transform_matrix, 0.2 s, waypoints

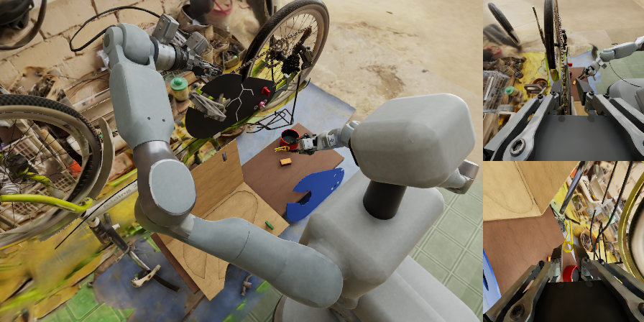R 429 -251 333, 68 37 -64, 73 -38 56, 22. L 569 -7 814, -2 -76 -65, -100 2 0, 26. Camera -18 423 1436, 41 -36 -84, -67 -74 0
right matrix: 0.034 0.735 0.678 0.429 0.850 -0.378 0.367 -0.251 0.525 0.564 -0.638 0.333; gripper: 0.022
left matrix: -0.013 -1.000 -0.021 0.569 -0.646 0.024 -0.763 -0.007 0.763 0.003 -0.646 0.814; gripper: 0.026

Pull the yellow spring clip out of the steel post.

right matrix: 0.096 0.774 0.626 0.428 0.841 -0.399 0.365 -0.248 0.532 0.491 -0.690 0.314; gripper: 0.000
left matrix: -0.013 -1.000 -0.020 0.569 -0.646 0.024 -0.763 -0.007 0.763 0.003 -0.646 0.814
